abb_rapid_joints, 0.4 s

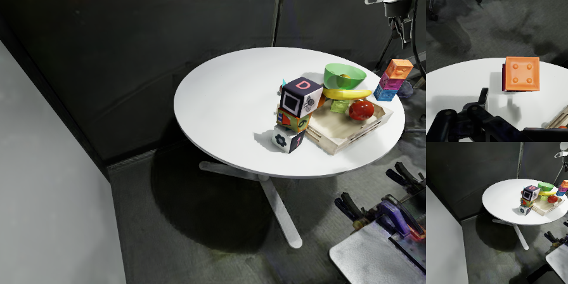R joints -18 38 -9 -85 -24 114 -65, 575 -379 227, -29 -36 -88, -79 62 1, 88. Camera 148 550 571, 65 -25 -71, -43 -90 -8
MoveAbsJ [-17.8,37.7,-8.8,-85.0,-23.9,113.5,-64.6], vmax, fine, tool0;
g_MoveTo 88.2;

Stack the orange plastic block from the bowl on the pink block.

MoveAbsJ [-18.3,37.3,-8.3,-85.0,-23.7,113.1,-64.8], vmax, fine, tool0;
g_MoveTo 87.8;
